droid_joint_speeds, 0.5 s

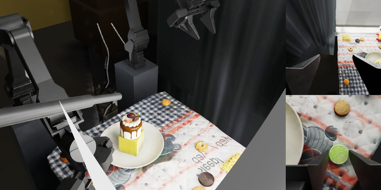R joints -1 116 73 -27 -12 -29, 440 -224 16, 35 20 -91, 51 -86 0, 42. L joints -1 71 73 -44 1 -1, 355 243 277, 74 -2 -67, -1 -100 2, 70. Camera 847 -410 637, -62 51 -60, 64 77 0

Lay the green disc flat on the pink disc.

[0.00, -0.06, 0.04, -0.10, 0.01, 0.02, 0.76, 0.00, 0.00, 0.00, 0.00, 0.00, 0.00, 0.18]
